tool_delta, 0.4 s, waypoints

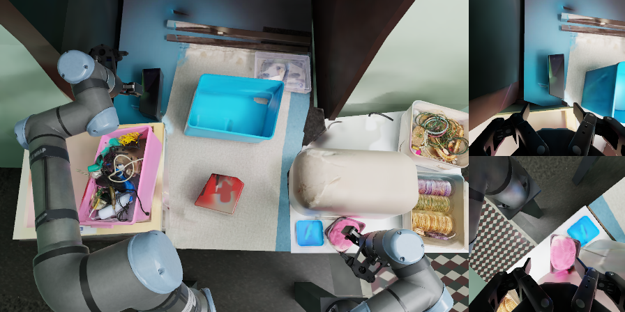R 382 1070 -28, 3 100 -3, -75 4 66, 88. L -351 992 442, 3 98 22, 100 -3 -2, 88. Camera 1207, 0 97 23, 100 0 0

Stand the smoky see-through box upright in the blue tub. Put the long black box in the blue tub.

R500500500500500500500 L543532638503492500500
